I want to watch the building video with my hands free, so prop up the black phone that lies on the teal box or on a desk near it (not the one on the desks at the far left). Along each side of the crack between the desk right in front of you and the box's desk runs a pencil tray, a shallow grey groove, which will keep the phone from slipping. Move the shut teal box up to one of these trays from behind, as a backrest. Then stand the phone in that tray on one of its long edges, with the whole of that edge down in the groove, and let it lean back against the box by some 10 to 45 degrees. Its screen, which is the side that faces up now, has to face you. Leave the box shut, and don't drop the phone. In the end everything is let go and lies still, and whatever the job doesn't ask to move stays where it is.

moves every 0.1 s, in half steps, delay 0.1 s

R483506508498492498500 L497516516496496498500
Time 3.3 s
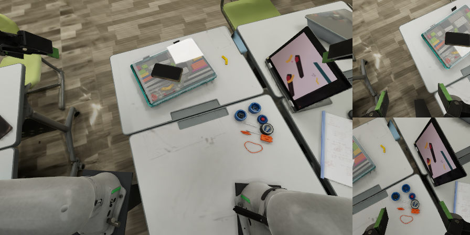C570 R593579315504588547600499494088e569534167 L411580323503589546600497498088e422534175

R465512515496484496500 L493530533492492499500
R448518525492478497500 L491544551488488499500
R446516529491476495500 L489544557488486499500
R452514526491478495500 L490540549488488499500
R452516524494480497500 L490542549488490497500
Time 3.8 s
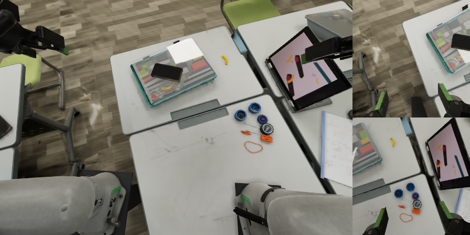C570 R582582320500591542599495511088e575528172 L409590333501593538600496507088e423521190

R450520525494478497500 L493542551488488497500
R450520527494478497500 L493542551488488499500
R450520527491478495500 L493542551488488499500
R450520527491476495500 L490542549488488499500
R450522525494478497500 L488542549490488499500
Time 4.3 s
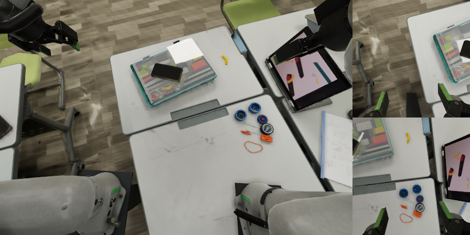C570 R570588326496593535594492532088e580520183 L407601345499596527598496518088e422510212

R450524527494478497500 L491544551488488499500
R450524525491476495500 L491542551488488497500
R450522525491478495500 L490540549488488497500
R450524527494480497500 L493542551488488499500
R450528525494478497500 L492544549488488499500
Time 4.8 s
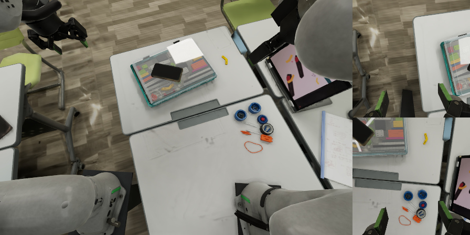C570 R557594332494596528585490552088e582513197 L404613358499599517595496530088e420506237

R450528525492478497500 L492542549488490499500
R450528529491478495500 L488542549488490497500
R450528529491476495500 L491542551486488497500
R450530525494478497500 L492542549486488497500
R450530525494478497500 L496534541490490499500
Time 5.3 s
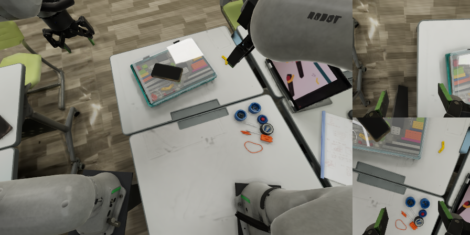C570 R545601337494598520573491568088e580508212 L402623369499600507592498539088e418509256

R448532525491476495500 L497522530494492499500
R450532525491480495500 L496516520494494501500
R450534527491480495500 L497512512
R452534524492476497500 L498504504
R450532523492478497500
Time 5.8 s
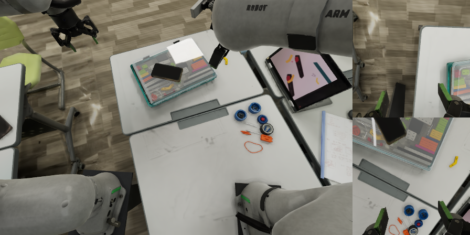C570 R531611344495599512555493584088e573506230 L401630377500600500589500545088e417513269

R452534526491480495500
R450536525493478495500
R450538525493478495500
R452540526493480495500
R452538526494480497500
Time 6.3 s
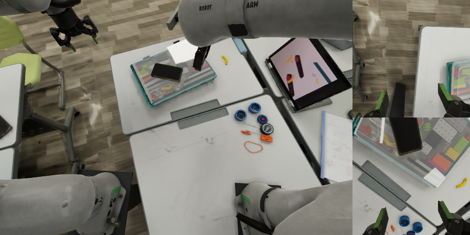C570 R518621350498600504536497593088e565509246 L401629376500600500589501545088e417513269

R446540525492480497500
R469524517496490496500
R470524519
R464530519500498500500
R446548525
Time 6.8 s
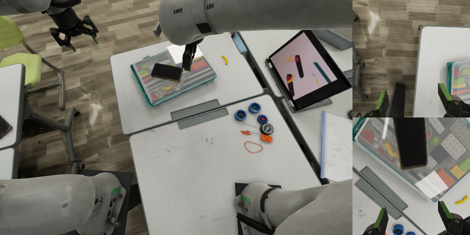C570 R508628355500600501526499597088e558513258 L401629376499600500589501545088e417513269

R466534519
R471524517
R469522515
R463536517
R469534517
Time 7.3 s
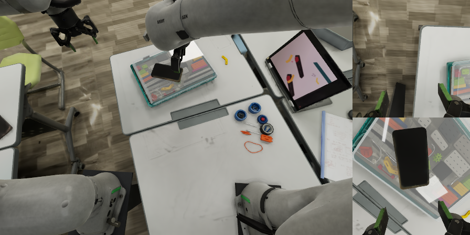C570 R498637359499600500525500597088e553518266 L401629376499600500589501545088e417513269

R481518514
R483510510
R485514507
R486514505
R488510505
